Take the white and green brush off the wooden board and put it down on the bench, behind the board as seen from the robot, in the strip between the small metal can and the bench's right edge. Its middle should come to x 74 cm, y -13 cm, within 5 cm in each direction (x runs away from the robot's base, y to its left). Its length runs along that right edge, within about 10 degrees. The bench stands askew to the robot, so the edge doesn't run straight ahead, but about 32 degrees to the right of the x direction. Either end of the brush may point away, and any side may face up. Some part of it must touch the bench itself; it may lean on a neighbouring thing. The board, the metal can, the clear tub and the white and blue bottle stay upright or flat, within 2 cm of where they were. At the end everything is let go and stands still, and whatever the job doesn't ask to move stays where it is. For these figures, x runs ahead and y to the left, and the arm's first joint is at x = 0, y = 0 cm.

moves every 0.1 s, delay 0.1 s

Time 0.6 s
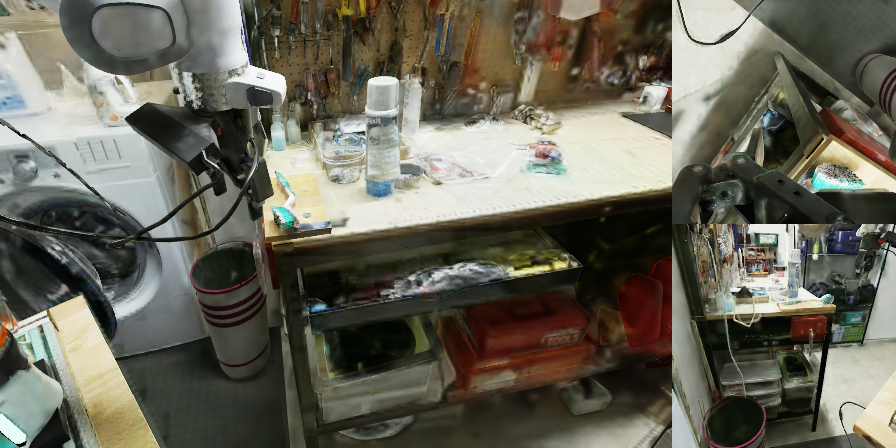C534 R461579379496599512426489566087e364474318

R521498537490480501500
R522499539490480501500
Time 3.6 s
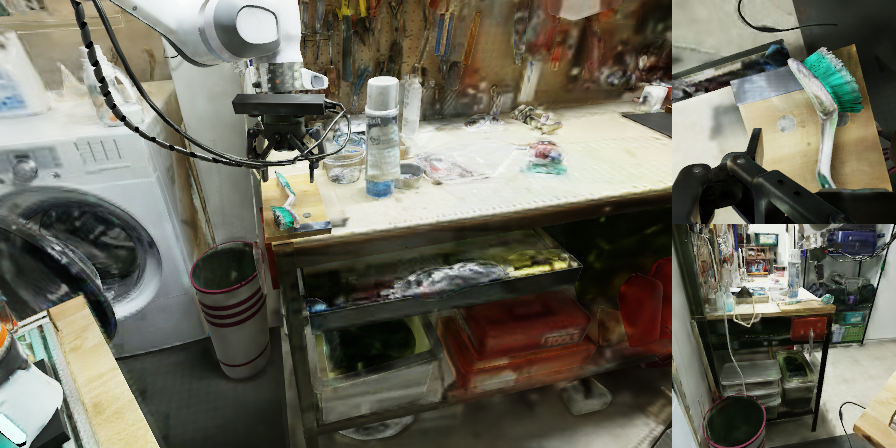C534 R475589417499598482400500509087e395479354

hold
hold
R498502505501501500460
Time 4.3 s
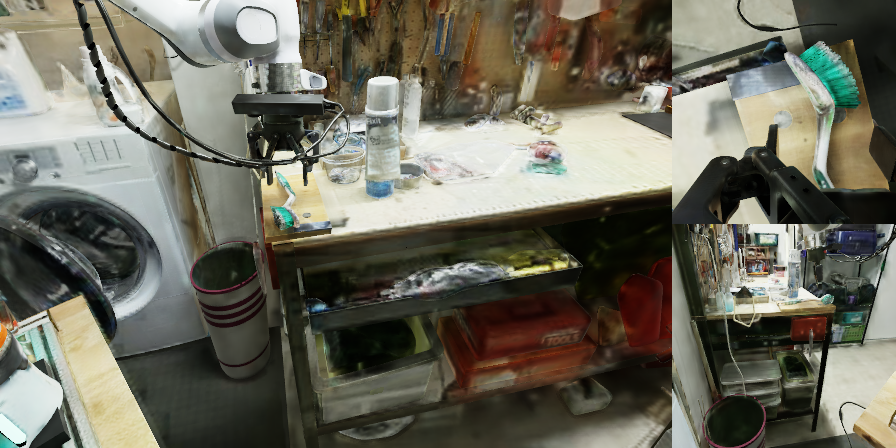C534 R474590419498598482400500508061e395479355

R498523515501504499484
R500523513502504499493
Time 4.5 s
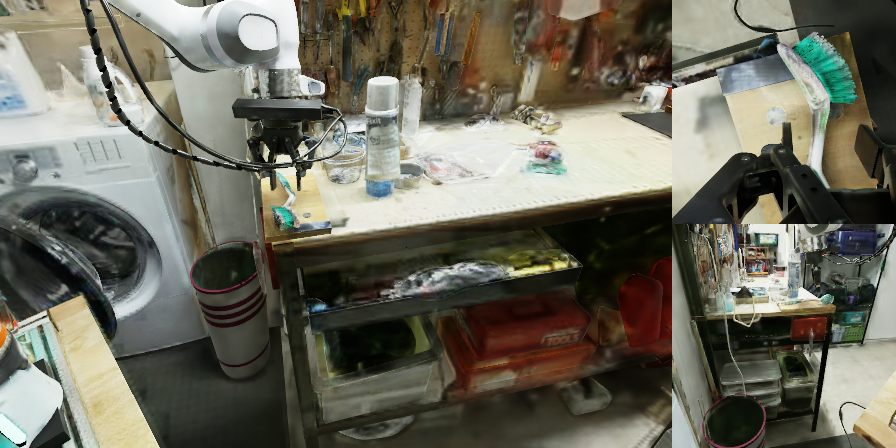C534 R473593421497598480400499508043e396480357

R501522511503504498500
R501518510503504498500
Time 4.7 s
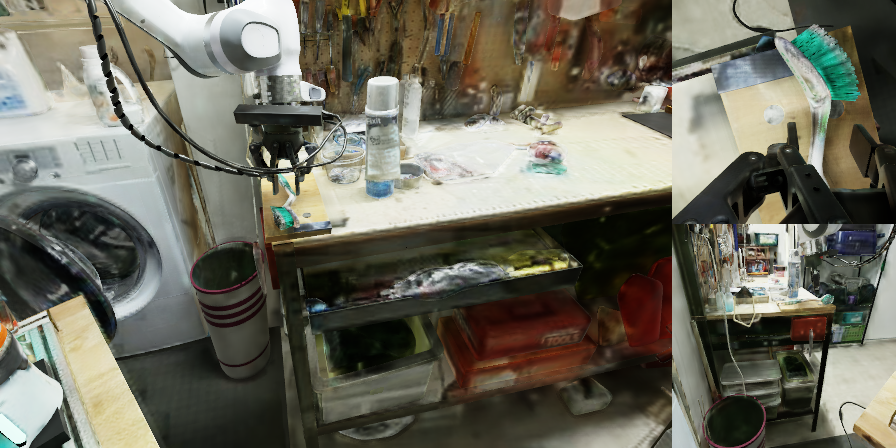C534 R473596421497598480400499508040e397481358

R500516509503504498500
R499513508503504498500
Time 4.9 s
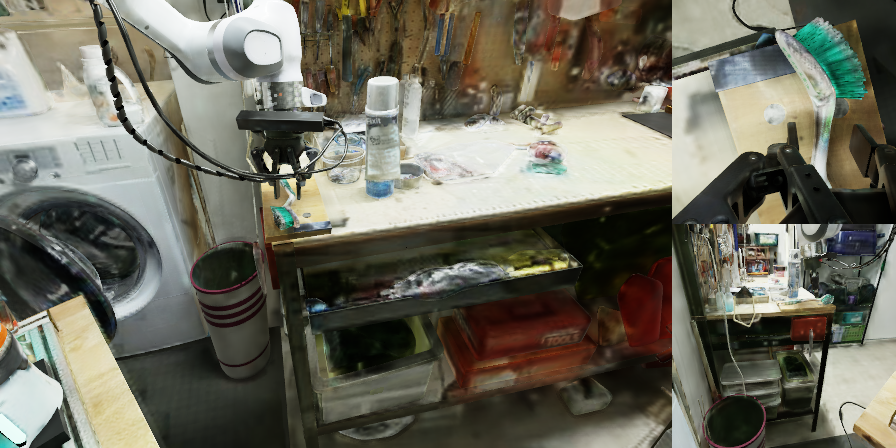C534 R473598422497598480400499508040e398482359

R499513508503504498500
R499513508503503498500
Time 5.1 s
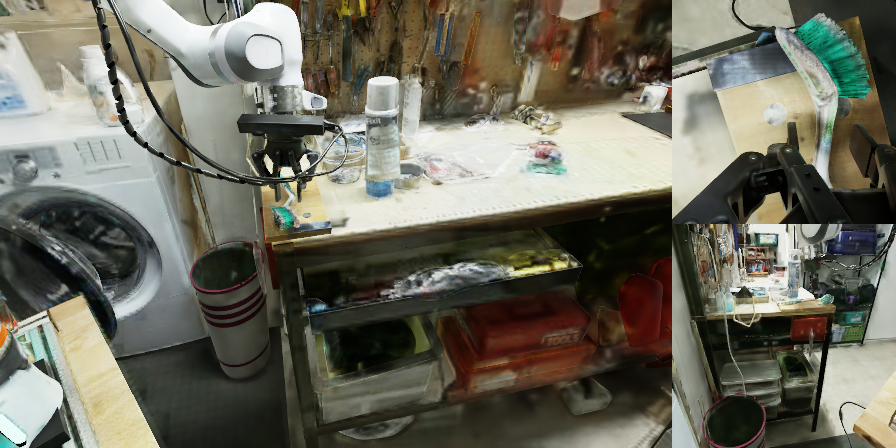C534 R474600422497598480400499509040e399482360

R498511507503503498500
R498510507503503498500
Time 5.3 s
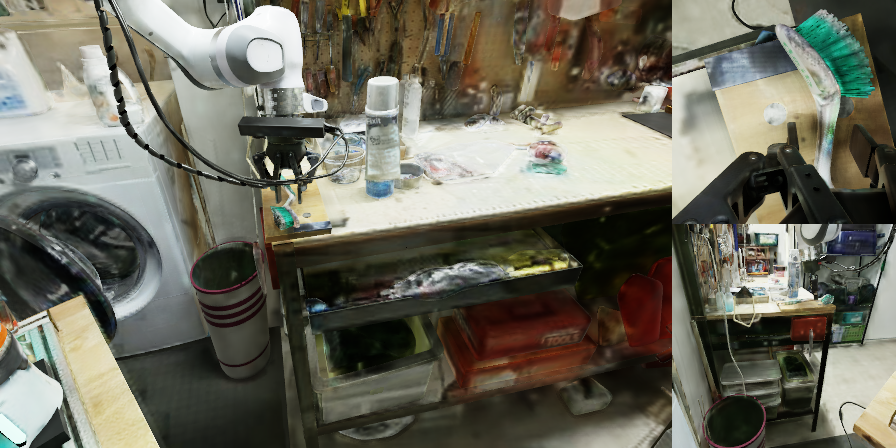C534 R474601422497598480400499509040e399483361

R498510506503503498500
R498508506503503498500
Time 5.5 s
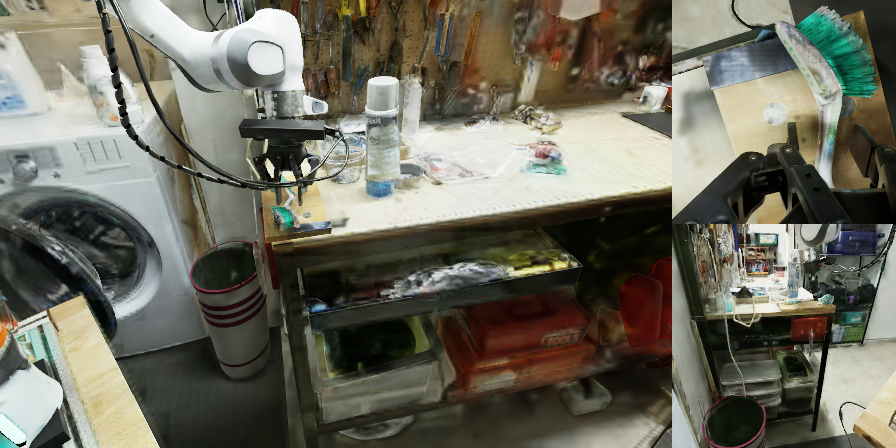C534 R474602422497598480400499509040e400483361

R498508506503504498500
R498506506503504498460
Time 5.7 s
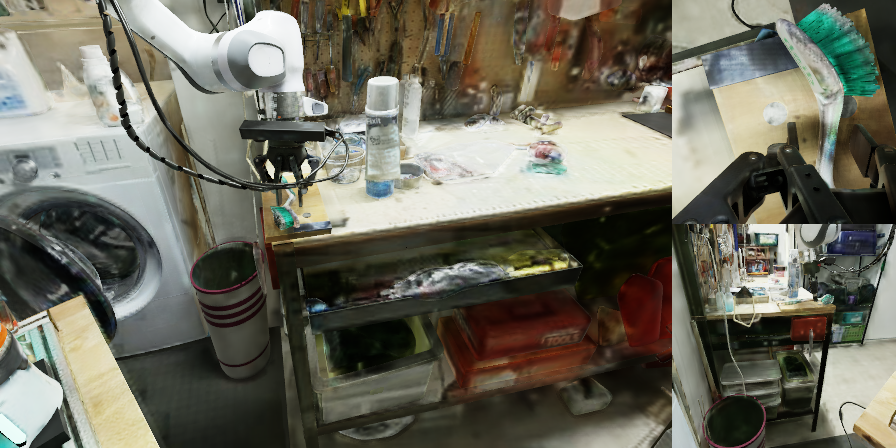C534 R474603422497598480400499509040e400483361

R498505505503504498460
R498504506503503498462
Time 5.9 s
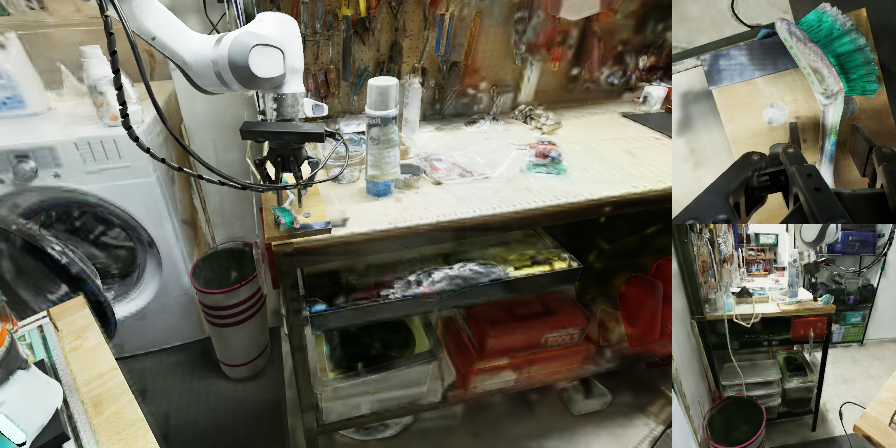C534 R474603422497598480400499509033e400483361

R498504506503503498472
R497504504503503499482
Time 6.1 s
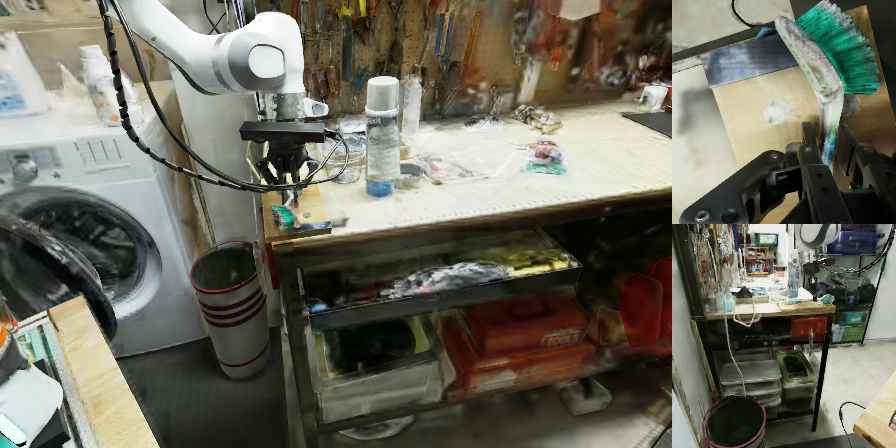C534 R474603423498598480400499510016e400483362

R497504502502502500488
R497503501502501500488
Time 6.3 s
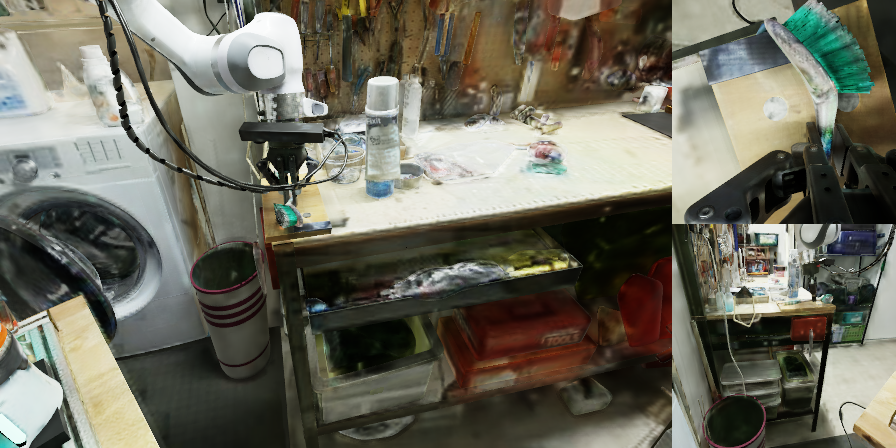C534 R474603424498598481401500510012e400483362

R496503501501501500488
R496503500
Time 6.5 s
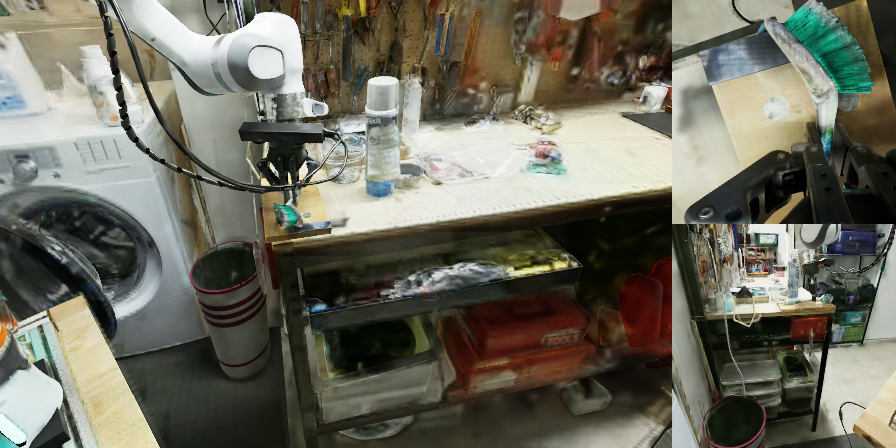C534 R474603424498598481401500511012e400483362

R496503500
R496503500
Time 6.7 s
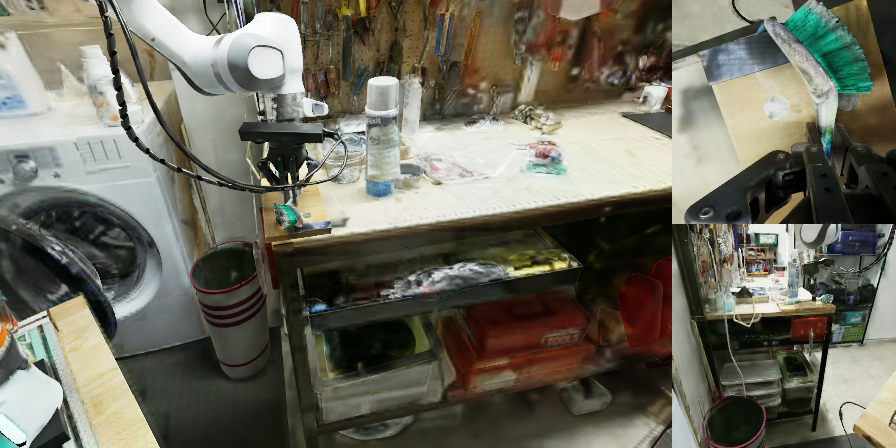C534 R474603424498598481401500512012e400483362

R496503500
R496503500
R496503500
R496503500
R496503500
R496503500
R496503500
R496503500
R496503500
R496495497
R497486495
R499478485501508501490
R501470475501516502490
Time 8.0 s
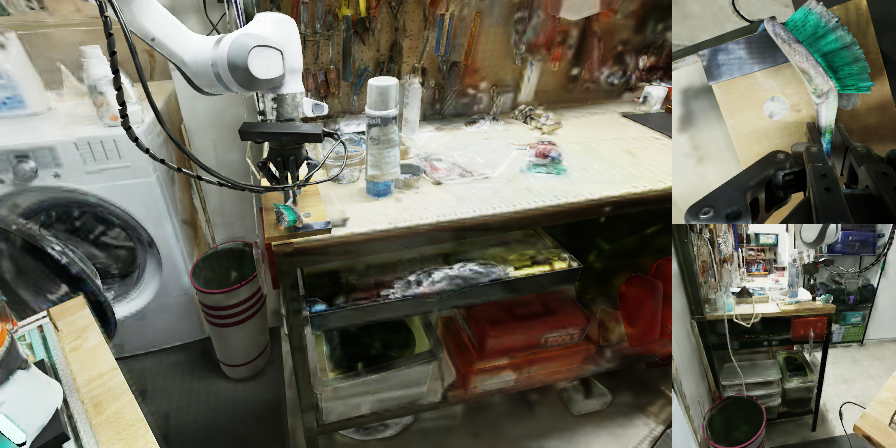C534 R474603424498598482401501513012e400483361

R503467463500522503490
R504468455499525504490
